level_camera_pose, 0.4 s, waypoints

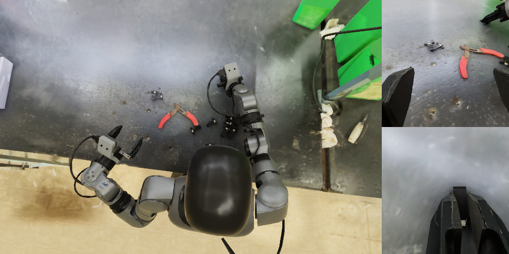R 129 802 405, -27 65 71, 94 3 33, 12. L -203 696 154, 49 28 83, 87 -8 -48, 80. Camera 813, 0 97 25, 100 0 0
R532701351473565571594503533012 L449674288549528583587492452080

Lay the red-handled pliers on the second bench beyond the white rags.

R531701351473565571594501535034
